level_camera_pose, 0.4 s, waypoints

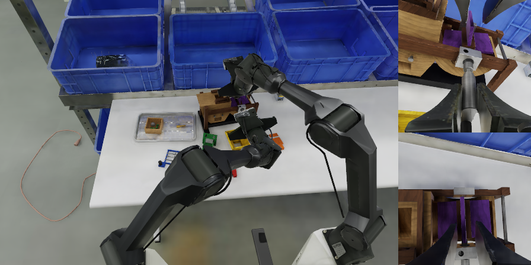R 144 577 643, 5 86 50, 96 -17 20, 17. L 166 624 564, -8 38 92, 93 -30 20, 15. Camera 733, 0 78 63, 100 0 0
R536644411505586550596483520017 L542656391492538592593470520015

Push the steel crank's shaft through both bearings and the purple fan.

R536644410504586550596484521018 L541656394492538592593471520000
